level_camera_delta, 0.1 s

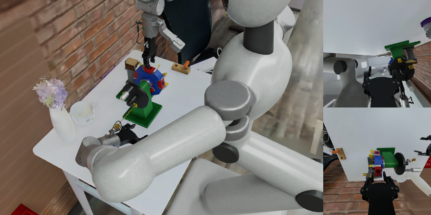R -50 730 931, -3 100 2, -46 0 -89, 34. L -94 875 677, 55 49 67, -72 -12 68, 63. Camera 983, 0 73 68, 100 0 0

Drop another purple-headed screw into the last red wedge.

R497492502500500501499 L500500500500500500502
